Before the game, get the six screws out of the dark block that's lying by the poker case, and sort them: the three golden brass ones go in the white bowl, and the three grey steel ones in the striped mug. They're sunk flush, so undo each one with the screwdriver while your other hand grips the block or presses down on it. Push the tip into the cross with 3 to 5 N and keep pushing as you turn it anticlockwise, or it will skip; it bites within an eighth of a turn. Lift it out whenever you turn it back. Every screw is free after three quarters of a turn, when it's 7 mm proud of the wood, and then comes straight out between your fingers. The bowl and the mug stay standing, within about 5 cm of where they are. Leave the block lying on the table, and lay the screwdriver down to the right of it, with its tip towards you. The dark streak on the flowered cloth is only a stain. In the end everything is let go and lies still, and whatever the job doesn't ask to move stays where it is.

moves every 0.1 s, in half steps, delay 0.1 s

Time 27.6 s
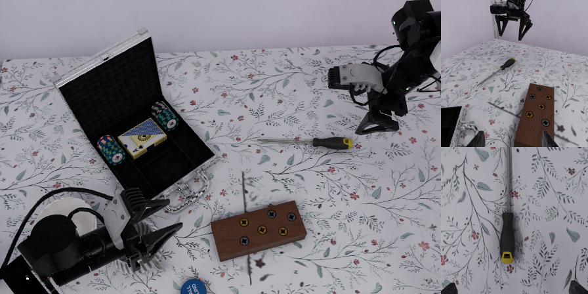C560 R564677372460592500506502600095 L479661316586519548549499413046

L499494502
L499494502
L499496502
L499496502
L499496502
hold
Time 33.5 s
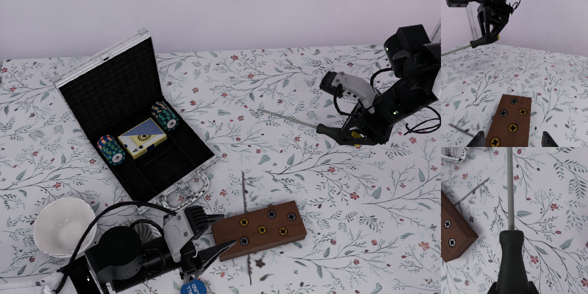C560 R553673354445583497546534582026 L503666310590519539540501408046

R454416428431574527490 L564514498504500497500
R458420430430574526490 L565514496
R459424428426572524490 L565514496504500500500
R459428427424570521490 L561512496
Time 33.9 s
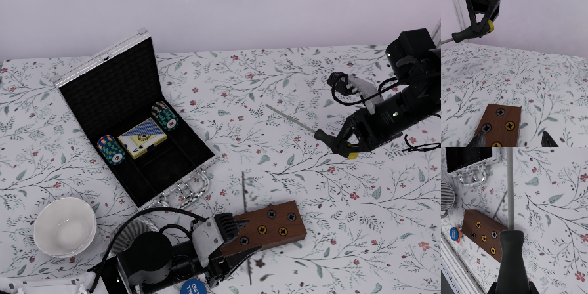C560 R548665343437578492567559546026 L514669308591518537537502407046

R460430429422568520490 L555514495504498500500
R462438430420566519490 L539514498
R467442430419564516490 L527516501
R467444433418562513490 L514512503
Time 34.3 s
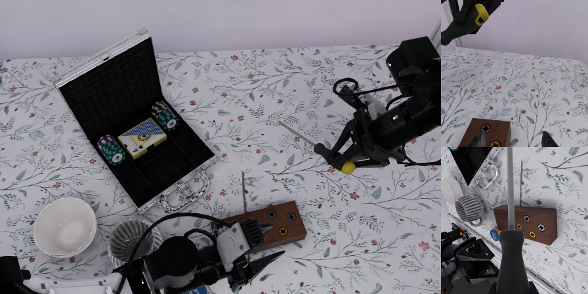C560 R543658332431571487572569499026 L523670307592517535535504406046

R468446436417560513490 L506508505
R470448437416558510490 L502508505
R472450438412558508490 L501510503
R474452439411556505490 L501510503
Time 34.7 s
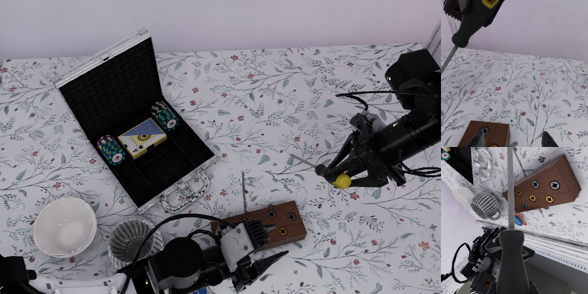C560 R540654322426565481565560454026 L524670307592516536536504407046

R474452437410554504490 L501510503
R476454442415550503490 L501510503
R479456446418548502490 L501510503
R481460458433538503490 L502508501
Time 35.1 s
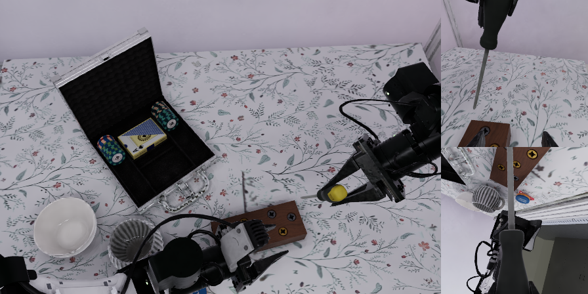C560 R537651314423559476551533420026 L524671307592517537536504407046

R485464467447530506490 L502504501
R487468482467520507490 L507502504
R490472488479512509490 L514502507
R490472493488506510490 L531508514
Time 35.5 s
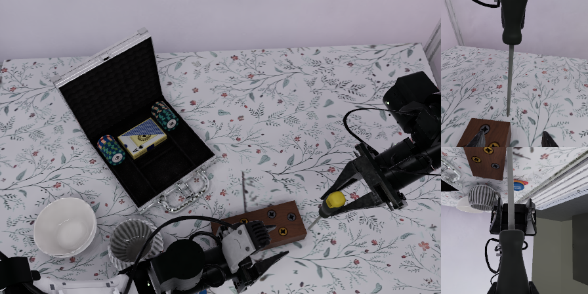C560 R536649309421556473539511409026 L524671307591517537537504407046

R491474495492504511490 L543514518
R491474495494502511490 L558520524
R491474495496502512490 L565528527
R493474496496502512490 L563530526497502505500
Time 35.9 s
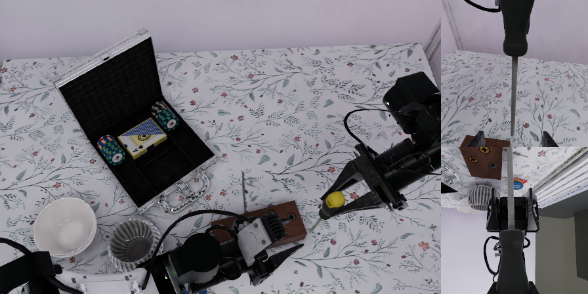C560 R536649309421555473538509408026 L532672311591514538538505407046

R492474498496502512490 L558532524496502507500
R492474498498502512490 L541530517496502507500
R492474498498502512490 L528524510496502507500
R492474498498502512490 L512520504496502507500
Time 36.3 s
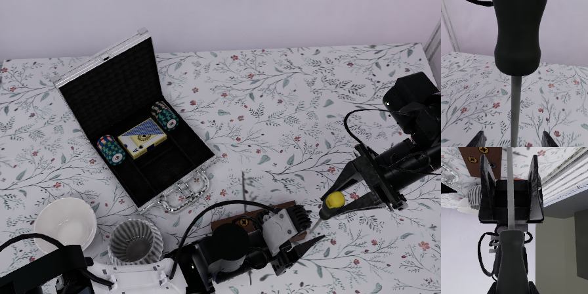C560 R536649309421555473538508408026 L541674315592514538537505407046

R492474498498502512490 L504516500497500505500
R492474498498502512490 L501512498
R492476498499502511490 L501510498
R496482498498500508490 L501508498
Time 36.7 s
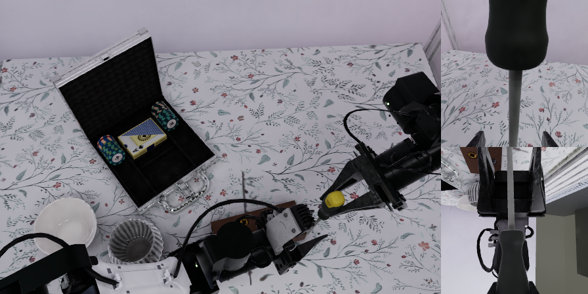C560 R535648309420553473537509408026 L542676316591515538537505407046

R498488499 L501508498
R499492502 L500508500
R500494504 L500508500
R500494504 L500506500
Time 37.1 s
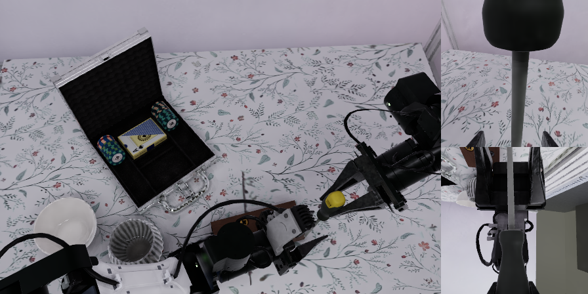C560 R535647308419551472537508407026 L542676315591516537537505407046

R499494506 L500506500
R499494506 L500506500
R499494506 L500506500
R499494506 L500506500
R499494506 L500506500
R499496506 L500504500
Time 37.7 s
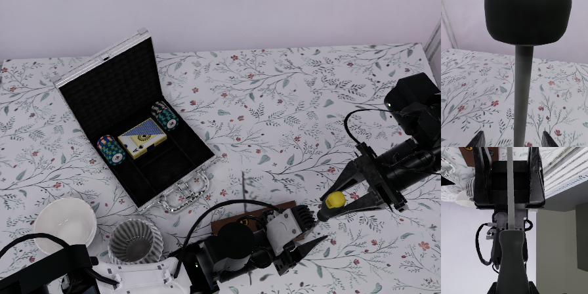C560 R535646308419551472537507407026 L542676315591516537537504407046

R499496506
R500500504
R500502504
R500502504
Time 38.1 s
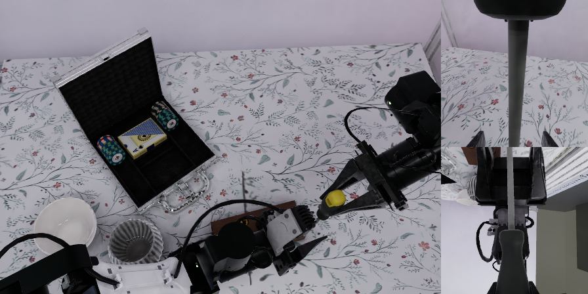C560 R535646308418551472537508407026 L542677315591517537537504407046

R500502504
R500502504
R500502504
R500502504
R501502503
R501504503
R501504503
R499504502
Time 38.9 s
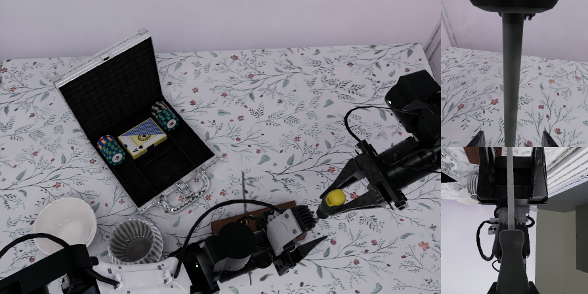C560 R535645308418551472537509408026 L542677315591517537537504407046

R499504502 L500500500500500500460
R499504502 L500500500500500500460
R501504503 L500500500500500500472
R500504504 L500500500498500499495
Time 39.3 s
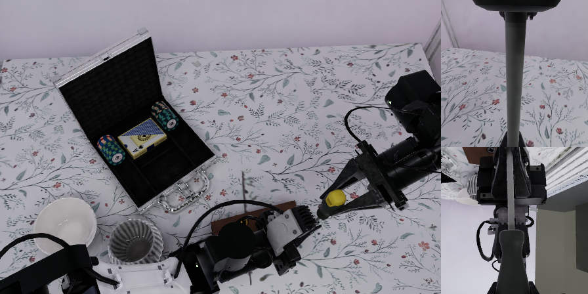C560 R535645308418551472537509407026 L542677315591517538537506407005

R500504504
R498504504
R498504504
R498504504
R500504504
R500504504
R500504504
R498504504502500501517
R498504504502500501517
R499504502502500501516
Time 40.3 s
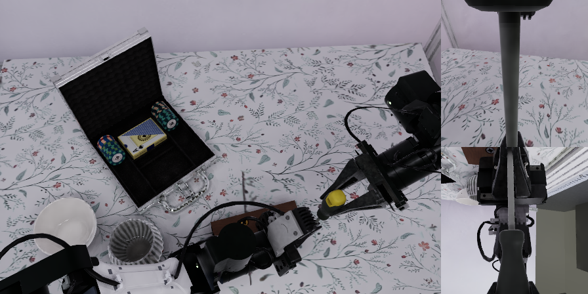C560 R535645308418550472537508407033 L542677315591517538537505407004

R501504503 L500496500
R502506501 L500494500506502501497
R502506501 L501492498506502501497
R502506501 L501492498506502501497
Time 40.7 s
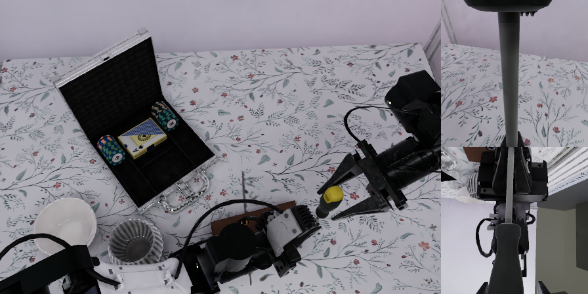C560 R535645308418549472537509407041 L542678315591518537538502407004

R502506501 L501504498505502503497
R502506501 L501514498503502506497
R502508501505500491500 L501512498503502506497
R502510501507502483500 L501510498503502506497
R504512502512502464500 L501502498505502503497
R505514503519504447500 L501496498506502501497
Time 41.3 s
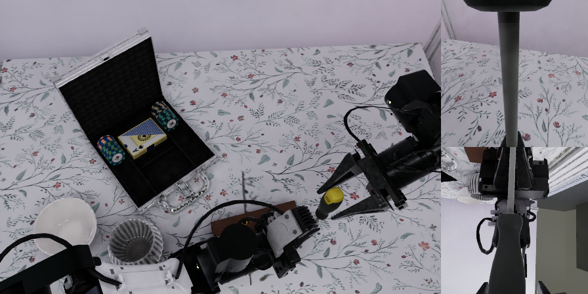C560 R535646308419551472537509407041 L542680315590521537538502407004

R508514502527506426500 L501494498506502501497
R514520503531510415500 L501494498506502501497
R524530506536514406500 L501494498506502501497
R531538510536518401500 L501494498506502501497
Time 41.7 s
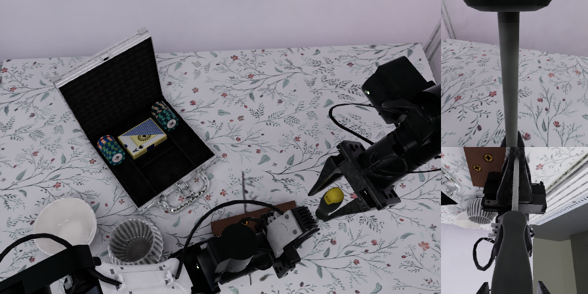C560 R532646308436574478543510410041 L542680315590521537538502407004

R538550513534522405500 L501494498506502501497
R543556518533522411500 L502494501506502501497
R542556522527522426500 L500494500506502501497
R541546526523520440500 L500494500
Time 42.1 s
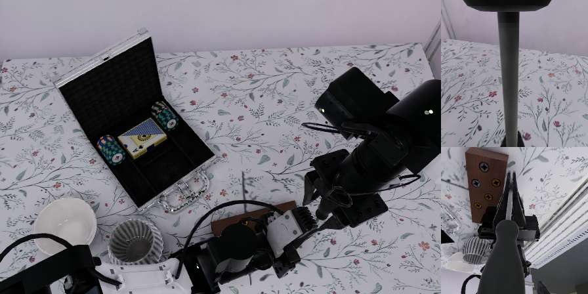C560 R532651306467594492545507411041 L542680315590521537538502407004

R536526526520518458500 L501494498
R530518520513514471500 L504488497504502497497
R526512516511510479500 L504486497505502496497
R522508514508508484500 L503486499
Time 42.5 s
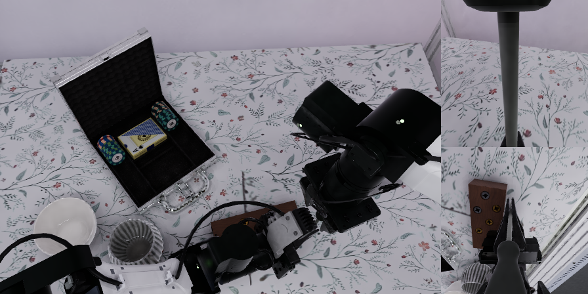C560 R534655308482598498542506409041 L542681315590522537537503407004

R520508513508508484500 L503486499
R519508510507506486500 L502486501
R519508510507506486500 L503486499
R518508509507506486500 L503488499
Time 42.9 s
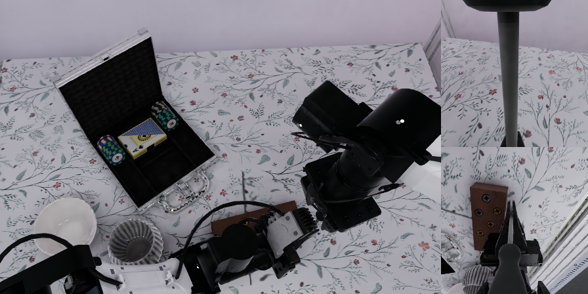C560 R534655308483598499541507409041 L542681315590522537537503407004

R518508509506506485500 L503488499
R519508508506506485500 L503490499
R518508509505506487500 L502490501
R518506509507506488500 L503490499
R517506511507506488500 L503490499
R518506509507506488500 L503490499
R518506509507506488500 L502490501
R518506509507506488500 L502490501
R518506509507506488500 L502492501
R518506509507506488500 L501494498
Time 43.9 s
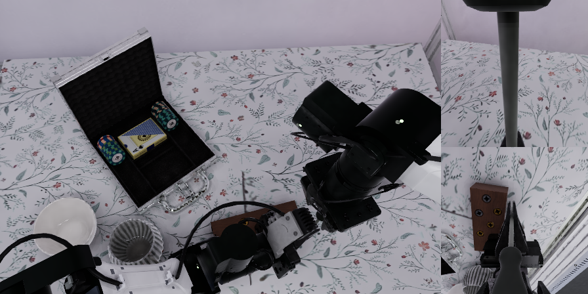C560 R534655308483599499541507409041 L542680315591521537537504407004

R516506508507506488500 L501496498
R512506507505504491500
R508506502502502492500
R506504501
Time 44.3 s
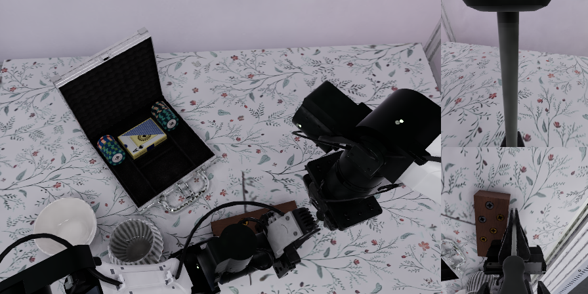C560 R536655310486599502539508408041 L542680315591520537537504407004

R504504500
R503504499
R502504501
hold
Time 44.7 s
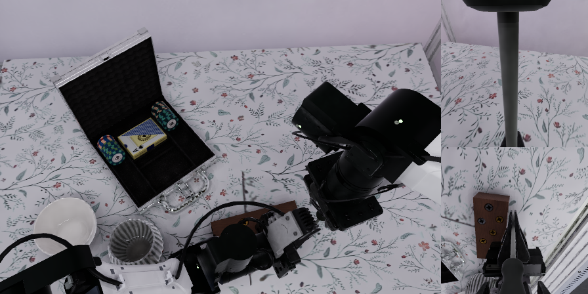C560 R536655309487599502539507408041 L542680315591520537537504407004

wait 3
R502502501501500498460
R500500500501500498460
R500500500500500500477
R500500500500500500478
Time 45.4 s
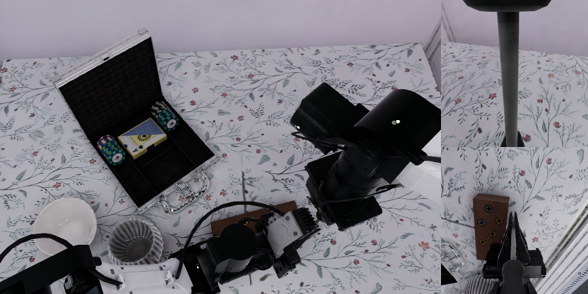C560 R536656310488599502539507408023 L542680315591520537537504407004

R500500500500500500478
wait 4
L500500500500500500540
L500500500500500500540
L500500500499500502532
L500504500
L500506500
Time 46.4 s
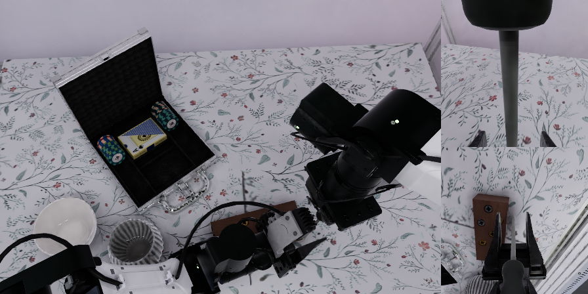C560 R536656310488599502539507408023 L542679315591519537537504407044

L500506500
L500506500
L500506500
L500506500
L500504500
L487502495
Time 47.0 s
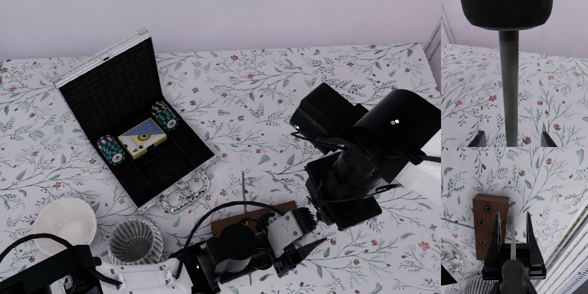C560 R536656310488599502539507408023 L542679315591519537537504407044

L476496490
L444486477
L417474465
L388458468498502504540
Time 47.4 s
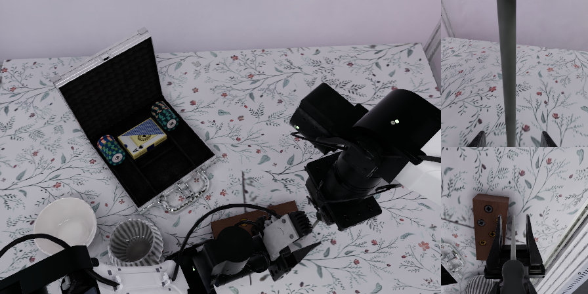C560 R536656310488599502539507408023 L538682313590524536536504407044

L379442477498506504540
L365454499493508512535
L356480517490512524511
R498498504 L354516520482514538507
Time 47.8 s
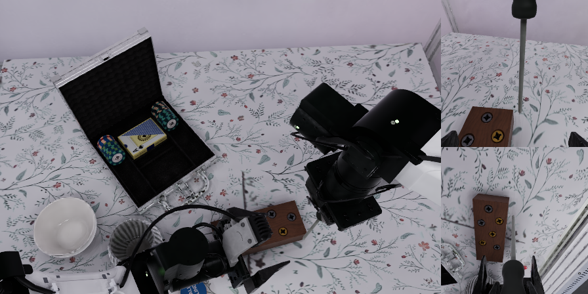C560 R536656310488599502539507408023 L520674310590527534534503406091

R498498508503498499490 L356546512478518547500
R493496517504496497490 L382572497476520546500
R489496526506492497490 L405588484476520542500
R482498538507488495490 L443600475479518532500
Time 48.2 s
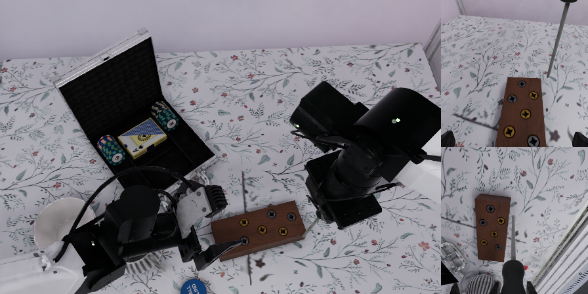C560 R536655311489599503539507408023 L502673318586541530531503405094

R482500543505484494490 L469600473482514525500
R482498543505484494490 L486584475487510516500
R487498538505484494490 L491580482489506512500
R494500529504486493490 L491562484491504509500
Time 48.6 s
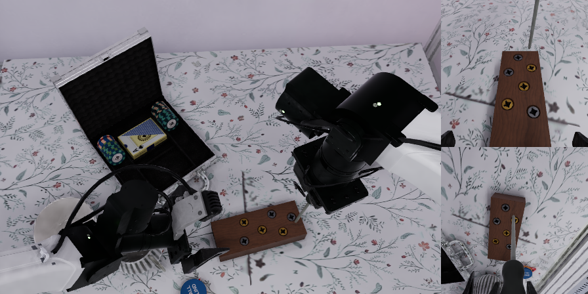C560 R532655317490599506543510410023 L498682316583550523526501403094

R500500521504488493490 L492542485493504505500
R504502514503490495490 L491530486494504503500
R504504509502492496490 L491528486495504504500
R503504506499494497490 L491530486495502504500
